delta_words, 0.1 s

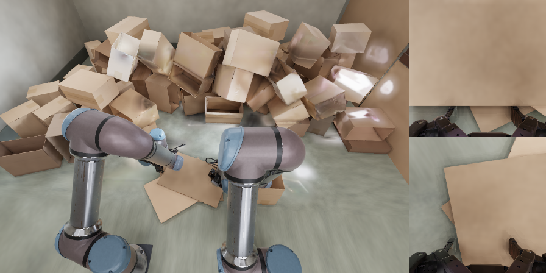R 83 1059 546, -10 99 4, -82 -11 57, 88. L -245 1068 676, 0 100 0, -39 0 -92, 88. Camera 1074, 0 75 66, 100 0 0

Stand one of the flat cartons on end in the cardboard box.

R left 5 down 1 away 3 tipaway 0 close 1 L right 3 near 1 tipaway 0
